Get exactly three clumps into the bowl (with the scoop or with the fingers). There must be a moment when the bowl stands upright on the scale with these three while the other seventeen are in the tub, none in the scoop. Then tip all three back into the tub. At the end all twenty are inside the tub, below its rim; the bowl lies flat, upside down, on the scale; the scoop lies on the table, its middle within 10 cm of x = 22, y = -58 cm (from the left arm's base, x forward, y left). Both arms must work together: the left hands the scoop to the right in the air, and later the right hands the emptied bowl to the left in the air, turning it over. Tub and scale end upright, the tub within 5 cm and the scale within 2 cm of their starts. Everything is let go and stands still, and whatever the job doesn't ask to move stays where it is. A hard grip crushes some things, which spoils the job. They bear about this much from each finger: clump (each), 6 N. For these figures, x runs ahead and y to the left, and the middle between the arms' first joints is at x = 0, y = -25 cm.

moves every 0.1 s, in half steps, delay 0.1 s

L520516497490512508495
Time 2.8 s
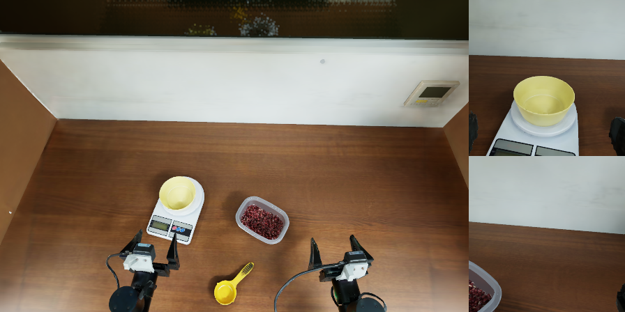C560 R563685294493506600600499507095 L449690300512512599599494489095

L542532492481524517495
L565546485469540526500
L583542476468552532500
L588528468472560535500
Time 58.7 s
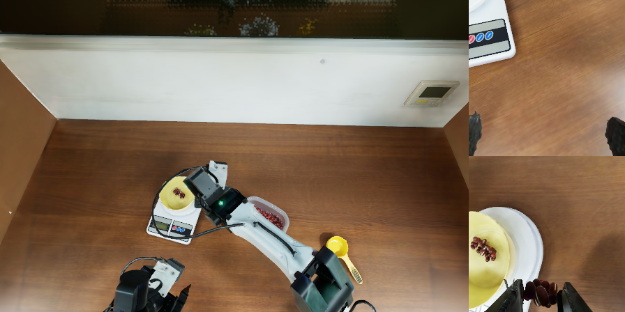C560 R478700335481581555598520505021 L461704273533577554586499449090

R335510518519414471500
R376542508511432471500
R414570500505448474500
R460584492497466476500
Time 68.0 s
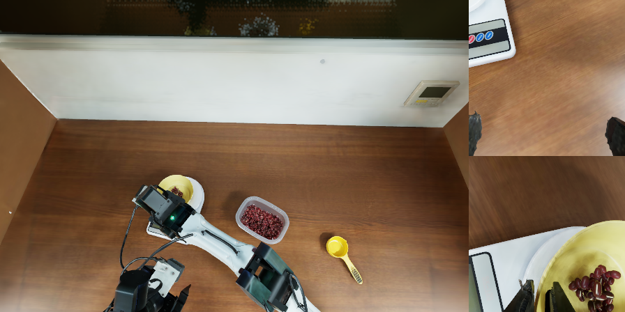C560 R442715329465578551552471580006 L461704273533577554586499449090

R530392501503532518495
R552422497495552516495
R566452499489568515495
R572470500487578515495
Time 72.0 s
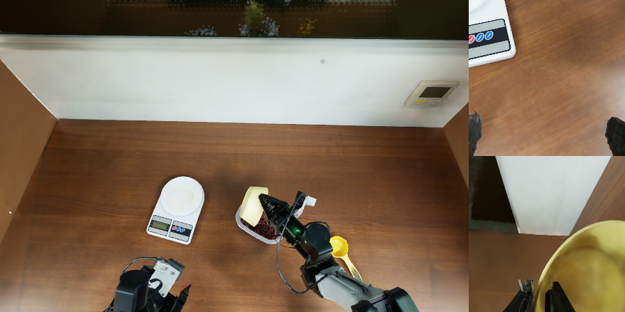C560 R518685323436504577506600500006 L461704273533577554586499449090

R500512502
R500506502
hold
hold
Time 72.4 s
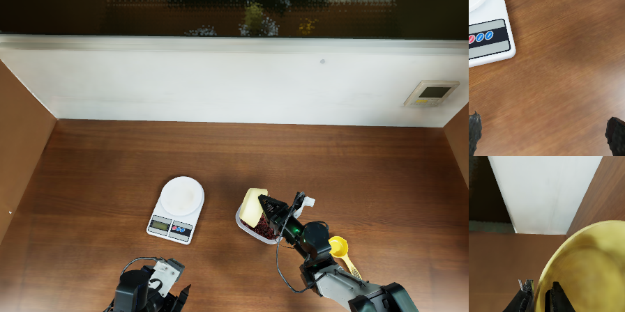C560 R518687323436506577506600497006 L461704273533577554586499449090

hold
hold
R502476496506500502495 L513490513508502500505
R503452490514500503495 L527478527516502499505
R500418490520500507495 L544462546526500497500
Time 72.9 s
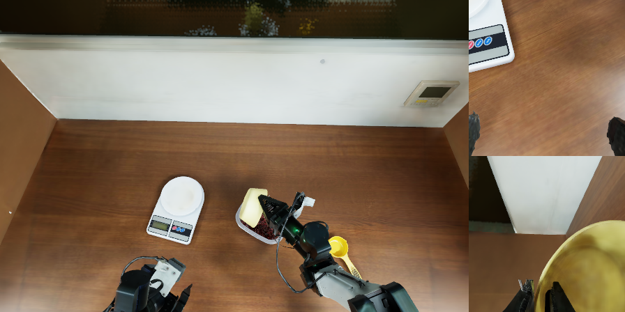C560 R518687323436506577506600497006 L463703275535575556584501446093

R494394492525500511495 L547458558530494497500
R465410522510502509495 L545456568532490496500
R441428555498502508495 L544460570534488496500
R439440561496504508495 L544464570534488498500
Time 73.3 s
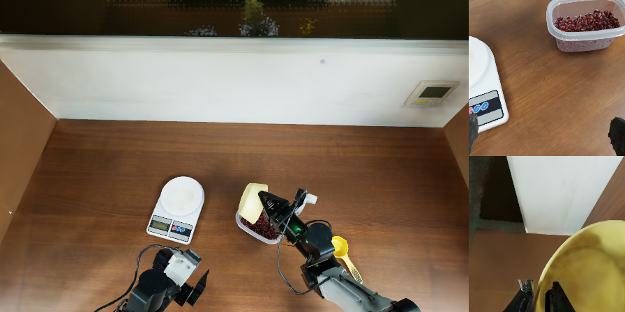C560 R516678324436501577503600502006 L475691284545558569581508441094

R455458554494506508495 L545468568534490500500
R476476533496506506495 L546470570534492502500
R485476519500504504495 L546470570534494504500
R491474510 L541478560530496508500
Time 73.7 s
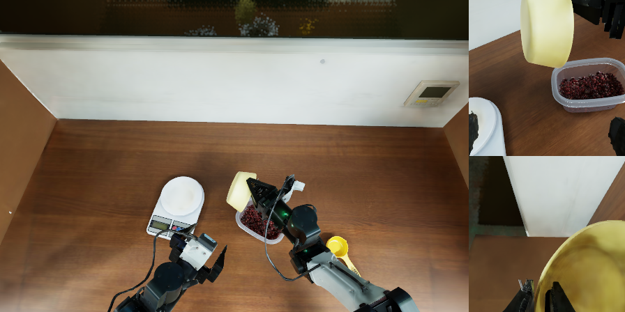C560 R510675330437503577501600497006 L487680297547536580582514445094

R490474508 L539482550529496511500
R490472506504500504495 L519494529519498511500
R490472506 L503506514508496510500
R492478504 L494504504504496506500
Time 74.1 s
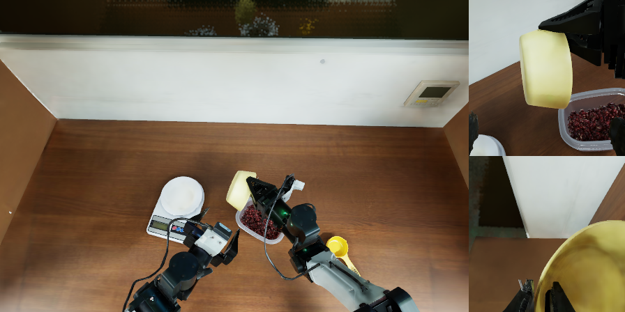C560 R509674331437502578500600497006 L493677305547526584582523448094

R494486502 L494504502502496506500
R498492502 L496508502
R500496500 L496506502
L496506500
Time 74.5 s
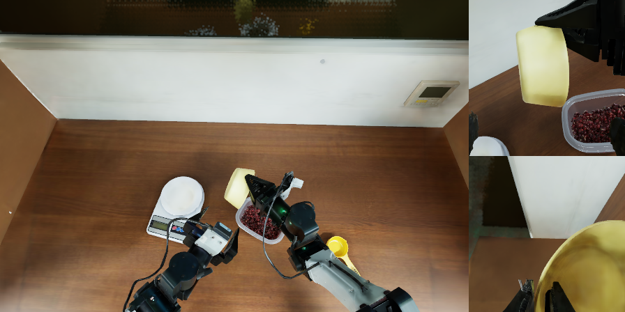C560 R508672332437501578499600498006 L493677305546525585582525449094

L498504500
L498504500
L500504498
L500504498
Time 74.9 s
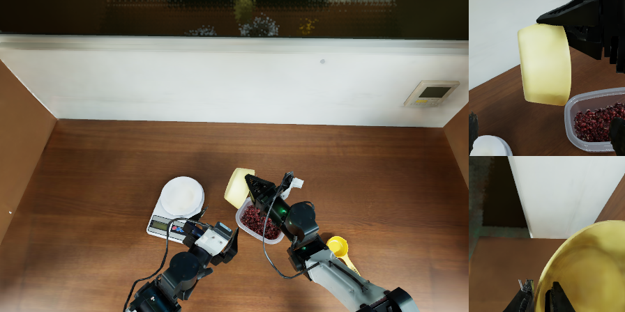C560 R508672332437501578499600498006 L493677305545525586582526449094

L500504498
hold
hold
hold
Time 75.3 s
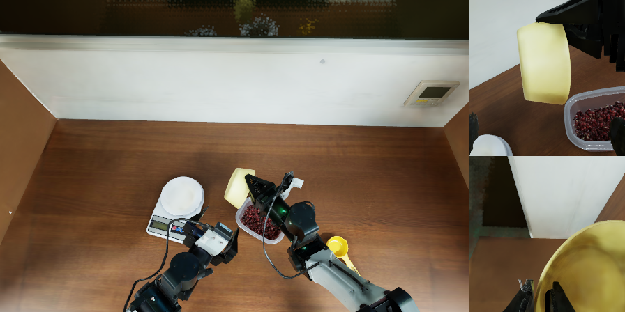C560 R508672332437501578499600498006 L493677305545526586582526449094

hold
L509504518498502498500
L518506537498504496500
L527506555498506492500
L531502563498508490500
L533486556501510490500
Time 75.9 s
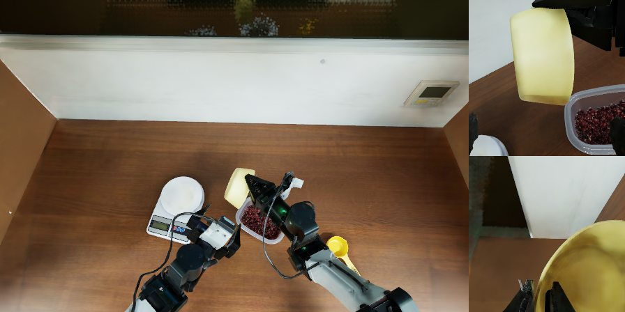C560 R508672332437501578499600498006 L495683310544529585582525449094

L535474550503510488500
L530472541505508490500
L526472537506506492500
L517472527506504494500
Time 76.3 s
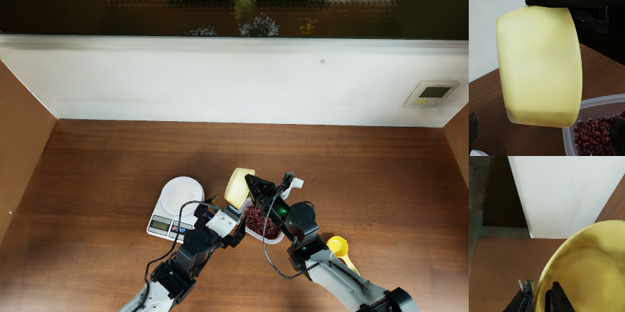C560 R508672332437501578499600498006 L499685317547529583581523446094

L511468521506502494500
L507466518508502494500
L507464516508502492500
L505468516506502494500
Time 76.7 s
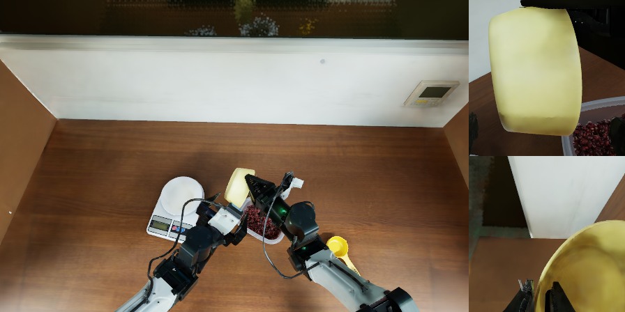C560 R508672332437501578499600498006 L500685318548529583581523446094

L505468516506502494500
L505474512506502496500
L504486506
L502496502
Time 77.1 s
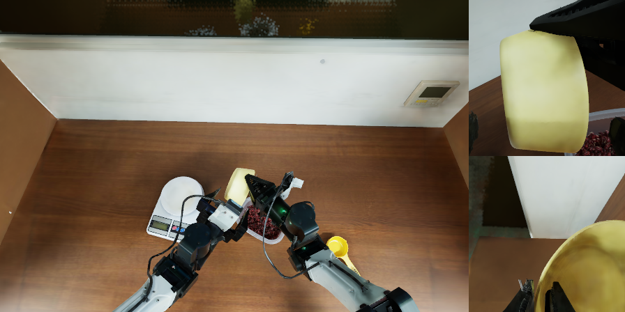C560 R508672332437501578499600498006 L500681320549526583581522446094

hold
hold
L498498502500500500460
L500498502500500500460
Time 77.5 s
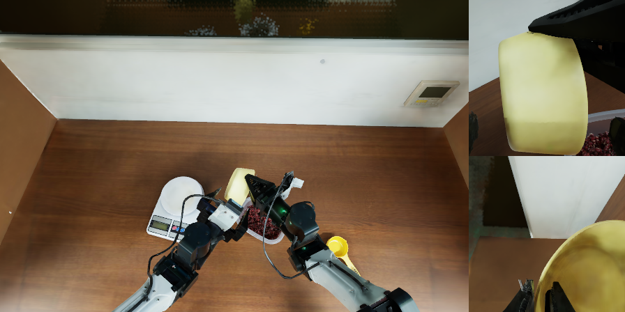C560 R508672332437501578499600498006 L501681320549525583581522445084

L500498500500500500471
L500500500500500500490
L498500500500498500493
L498500500500498500493
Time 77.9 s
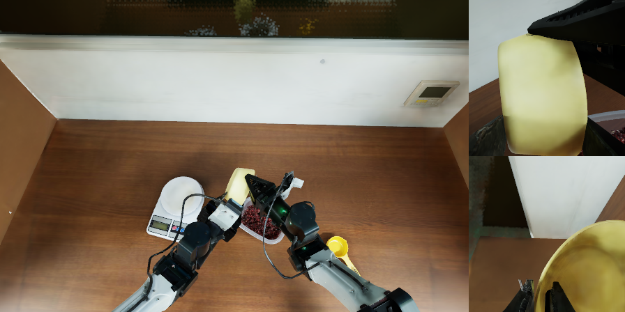C560 R508672332437501578499600498006 L501681320550525583580522445052

L498500500500498500493
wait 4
R500502500500500500525
R500500500500500500525
R500502500500502500517
hold
hold
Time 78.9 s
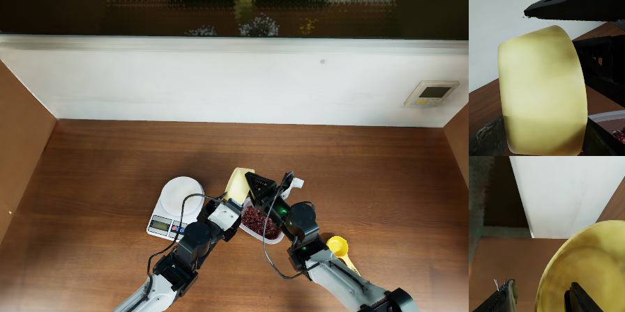C560 R509671332437500578499600499030 L501681320550525583581522445052

hold
R513504483
R526504465
R547506440
R562508425
R570512418 L486506503502502508490
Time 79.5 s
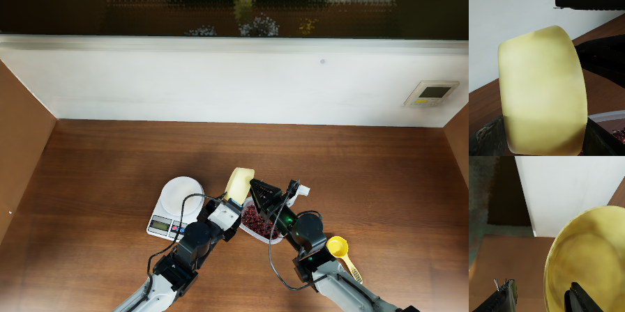C560 R513670324438499578498600500030 L501681320550525583581522445052

R570516416 L472512505507502518490
R556516427496496498500 L441526513514506541490
R543516440496494498500 L417540514521512561504
R520518465496492498500 L399552513528520579500
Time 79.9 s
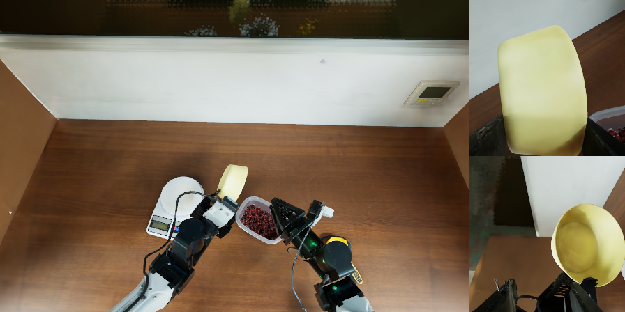C560 R525669311440498580498600501030 L494682323545527585579532448052

R507522484494494498500 L398558509530526589490
R498526494492494496500 L402560505533530594490
R500526498492496496500 L406560505533534598504
R502522498494498498500 L406558507535536600500
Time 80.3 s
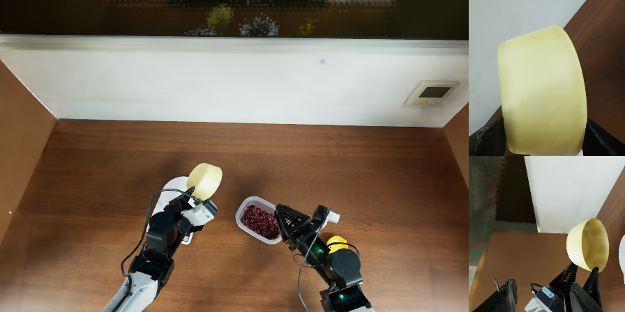C560 R527669308438497578498600502030 L473689328535532588556568453052

R502522500494498498500 L408562511533536600490
R500518500494498498500 L420580504525532591490
R500512502 L434590501520532581504
R500510502 L468598492511526556500
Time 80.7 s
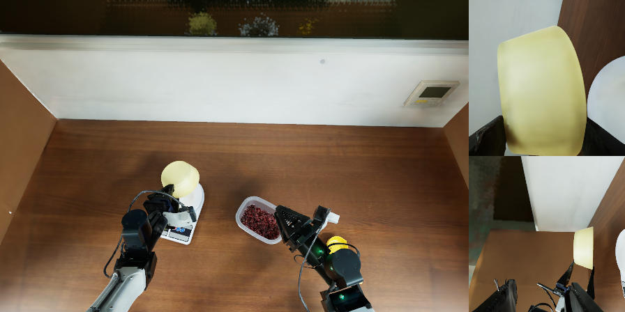C560 R527670308437499578498600500030 L454696333527531591514592464052

R500508502 L493600484502522534490
R500506500 L513594479495518516490
R500504500 L511586479494512506504
L509568480494510502500
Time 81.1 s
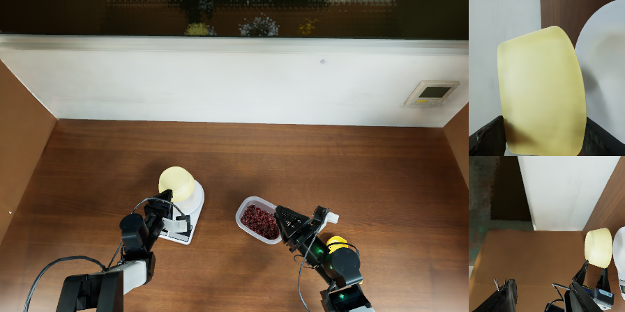C560 R527671308437500578499600499030 L450708334527531591493595470052

L509558478490508500490
L509538480492506498490
L509524482494506498504
L509520482494506498500
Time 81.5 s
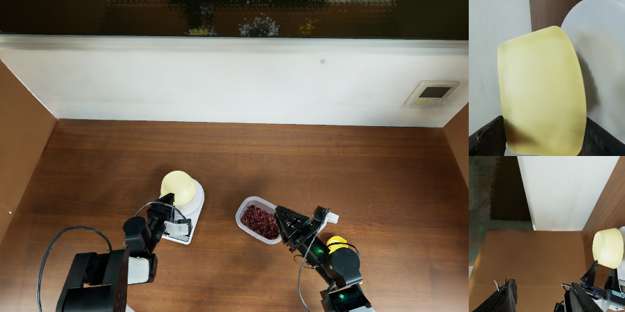C560 R527671308437500578499600499030 L450714334528532590491595469052

L509518482494506498490
L509518482494506498490
L509520482494506496504
L507516486496504498500
